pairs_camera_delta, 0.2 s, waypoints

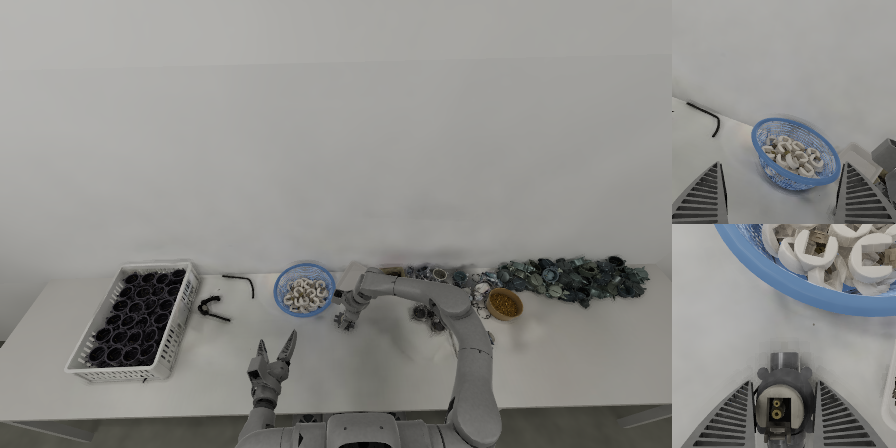R 33 422 1328, -23 60 76, 31 -70 64, 63. L -205 404 1073, 0 -46 89, 93 -34 -17, 119. Camera 1299, -2 -68 -73

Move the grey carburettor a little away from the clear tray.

R: position x=-3 y=+5 z=-9 rotation rx=-0.3 ry=-5.2 rz=-5.8 grip=-11
